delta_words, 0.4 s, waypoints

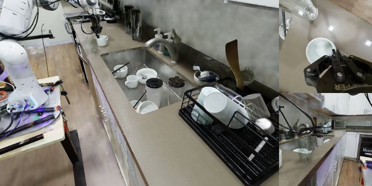R -363 434 1323, 2 97 -22, -81 15 56, 7. Camera 499, 0 62 78, 100 0 0

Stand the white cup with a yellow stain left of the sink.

R down 1 tipaway 0 open 30
